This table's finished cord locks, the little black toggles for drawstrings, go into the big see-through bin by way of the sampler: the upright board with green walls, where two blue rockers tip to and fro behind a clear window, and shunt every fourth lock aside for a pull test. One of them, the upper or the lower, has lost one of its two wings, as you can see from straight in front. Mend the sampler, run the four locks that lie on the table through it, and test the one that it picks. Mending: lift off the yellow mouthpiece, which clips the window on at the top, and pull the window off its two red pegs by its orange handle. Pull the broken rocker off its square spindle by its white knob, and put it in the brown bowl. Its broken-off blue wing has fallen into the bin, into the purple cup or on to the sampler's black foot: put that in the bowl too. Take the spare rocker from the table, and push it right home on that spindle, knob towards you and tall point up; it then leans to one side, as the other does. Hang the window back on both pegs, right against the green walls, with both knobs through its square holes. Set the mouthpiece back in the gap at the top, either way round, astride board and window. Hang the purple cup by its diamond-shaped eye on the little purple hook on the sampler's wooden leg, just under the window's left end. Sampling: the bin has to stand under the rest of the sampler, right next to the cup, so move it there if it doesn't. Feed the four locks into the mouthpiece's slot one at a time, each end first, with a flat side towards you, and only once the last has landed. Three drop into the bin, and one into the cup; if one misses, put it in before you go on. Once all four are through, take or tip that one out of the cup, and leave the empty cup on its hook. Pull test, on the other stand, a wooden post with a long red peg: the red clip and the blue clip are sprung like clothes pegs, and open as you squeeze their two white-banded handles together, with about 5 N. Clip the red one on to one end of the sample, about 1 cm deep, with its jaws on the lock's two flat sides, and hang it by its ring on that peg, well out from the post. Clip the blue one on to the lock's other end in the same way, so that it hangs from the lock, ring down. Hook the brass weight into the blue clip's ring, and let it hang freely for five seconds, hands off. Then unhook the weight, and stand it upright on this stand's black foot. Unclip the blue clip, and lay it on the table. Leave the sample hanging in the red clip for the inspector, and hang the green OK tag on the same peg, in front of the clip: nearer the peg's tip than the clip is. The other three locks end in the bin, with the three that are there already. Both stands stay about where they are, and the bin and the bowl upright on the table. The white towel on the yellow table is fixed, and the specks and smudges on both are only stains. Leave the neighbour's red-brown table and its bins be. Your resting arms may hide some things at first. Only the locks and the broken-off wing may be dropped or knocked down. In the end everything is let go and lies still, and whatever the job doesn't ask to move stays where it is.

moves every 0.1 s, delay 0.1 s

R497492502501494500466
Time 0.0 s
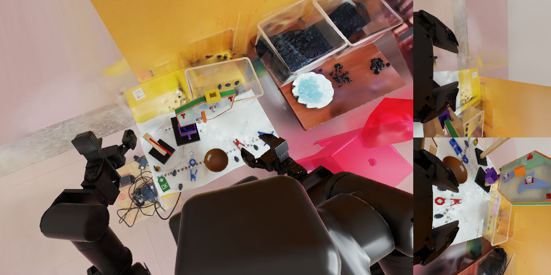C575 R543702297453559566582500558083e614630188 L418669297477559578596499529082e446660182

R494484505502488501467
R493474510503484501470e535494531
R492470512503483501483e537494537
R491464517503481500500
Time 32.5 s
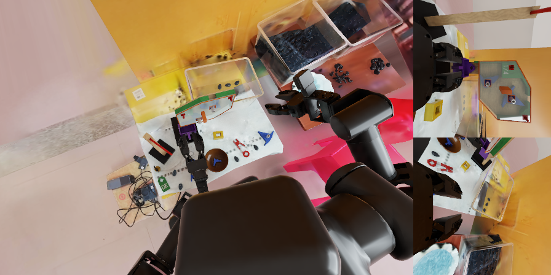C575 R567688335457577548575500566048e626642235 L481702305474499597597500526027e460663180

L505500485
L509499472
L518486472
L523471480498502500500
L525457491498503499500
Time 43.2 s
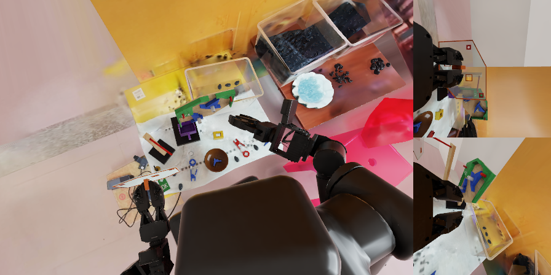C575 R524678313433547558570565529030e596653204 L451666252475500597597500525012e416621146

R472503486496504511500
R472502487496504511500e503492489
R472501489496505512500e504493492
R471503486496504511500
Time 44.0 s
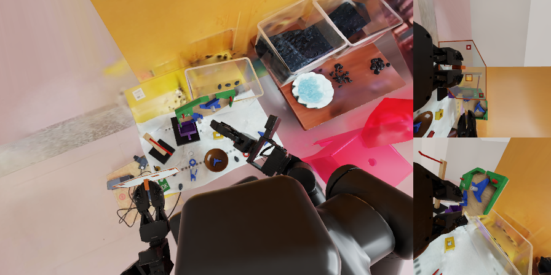C575 R506677307430532564553583517030e597648196 L451666252475500597597500525012e416621146

R488502493498501505500
R491502496499502503500
R491501497499502503500e513500509
R492501497499501504500e519501514
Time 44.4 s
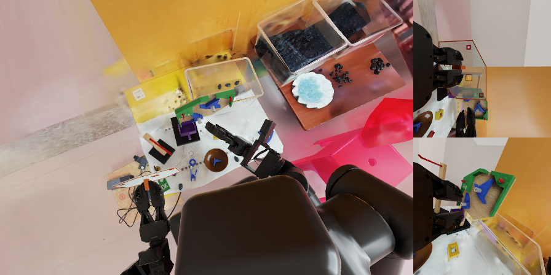C575 R502678306430529565549586514030e597648196 L451666252475500597597500525012e416621146

R491502495499500503500
R491500496499501503500
R495499499e506501507
R498499500e509501509
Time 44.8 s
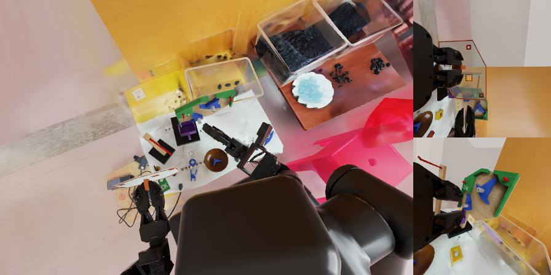C575 R500678304430527566545588512030e600648198 L451666252475500597597500525012e416621146

hold
R498500500
hold
hold
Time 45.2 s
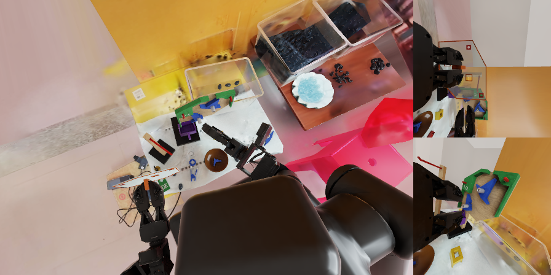C575 R499678304429527566545588512030e602649200 L451666252475500597597500525012e416621146

R493501505
R489502509499499500500
R488502510e505511525
R492501508e512507526
R492502505
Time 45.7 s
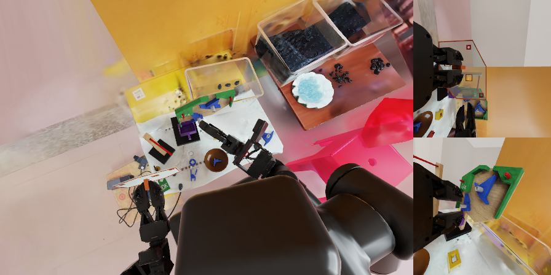C575 R496679308429528565545588512030e602651206 L451666252475500597597500525012e416621146

R492502503
R493502505e506504518
R494501505e509504521
R493501504
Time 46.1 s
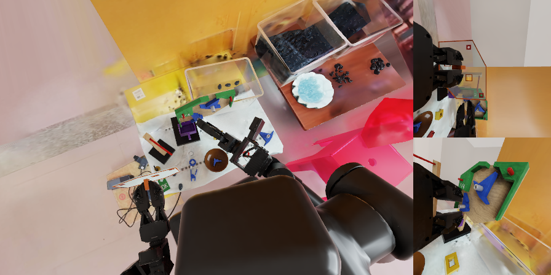C575 R494680310429528565545588512030e604653212 L451666252475500597597500525012e416621146

R493502503
R497501503
Re503500507
Re504500506
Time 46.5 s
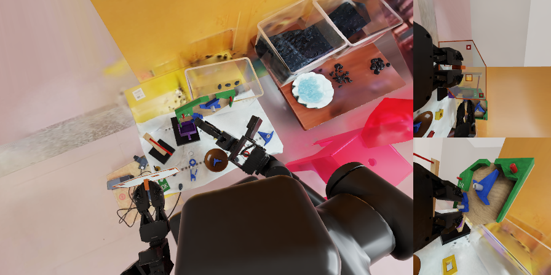C575 R492680311429527565545588512030e605654215 L451666252475500597597500525012e416621146

hold
hold
hold
hold
R499500500500500500470
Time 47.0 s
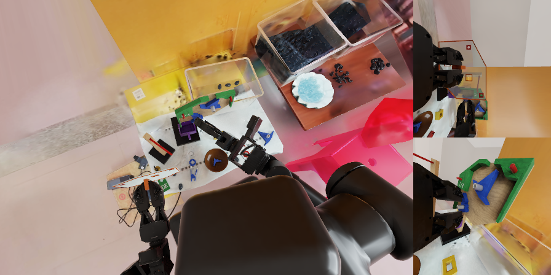C575 R492680311429527565545588512030e605654217 L451666252475500597597500525012e416621146

R500500500500500500470
R500500500500500500478
R500499500500500501488
R500499500500500501488
